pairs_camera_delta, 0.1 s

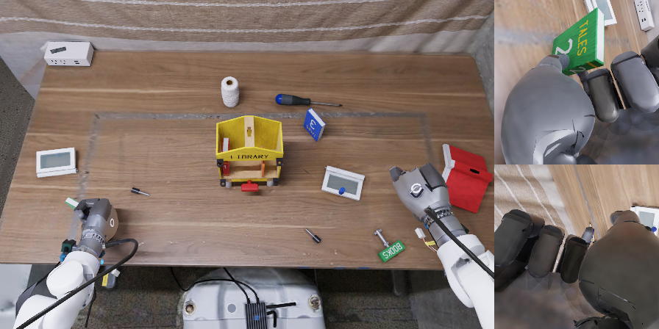R 369 48 890, 30 -6 95, 22 98 -1, 31, tips -36 -145 233, -32 -181 233, -14 -149 134, 6 -152 126, 27 -156 120. L -422 137 1029, -74 -16 65, 50 -78 37, 14, tips -37 155 228, -38 176 229, -9 137 133, 10 139 129, 36 142 125. Camera 1037, 0 -43 -90

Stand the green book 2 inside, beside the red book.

R: position x=-17 y=-18 z=+22 rotation rx=-0.2 ry=-3.4 rz=+8.3 grip=+3 thumb thumb_x=+0 thumb_y=+0 thumb_z=+0 index index_x=+0 index_y=+0 index_z=+0 | L: position x=+22 y=-15 z=-24 rotation rx=+0.6 ry=+1.8 rz=+3.0 grip=-14 thumb thumb_x=+0 thumb_y=+0 thumb_z=+0 middle middle_x=+0 middle_y=+0 middle_z=+0 little little_x=+0 little_y=+0 little_z=+0
